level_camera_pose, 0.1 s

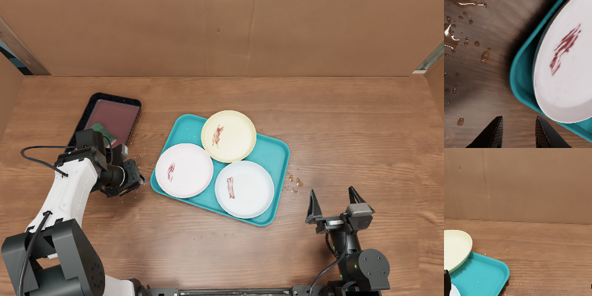R 278 656 172, -8 5 100, 100 -1 8, 94. L -226 773 232, 37 92 14, 84 -39 37, 23. Camera 859, 1 91 40, 100 -1 0
R569664293492505600600499508094 L443693308537592514584461537023

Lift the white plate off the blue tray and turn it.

L445693308538591514583459537022
